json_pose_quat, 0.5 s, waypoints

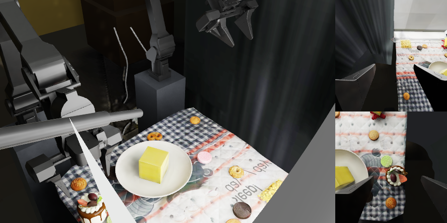R 394 -253 117, 35 0 -94, 1 -100 0, 86. L 356 243 277, 74 -2 -67, -1 -100 2, 70. Camera 847 -410 637, -62 51 -60, 64 77 0
{"right": {"position": [0.394, -0.253, 0.117], "rotation": [0.001, -0.984, -0.003, -0.177], "gripper": 0.086}, "left": {"position": [0.356, 0.243, 0.277], "rotation": [0.012, 0.914, -0.001, 0.407], "gripper": 0.070}}

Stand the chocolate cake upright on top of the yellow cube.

{"right": {"position": [0.393, -0.256, 0.033], "rotation": [0.000, -0.988, -0.002, -0.152]}}
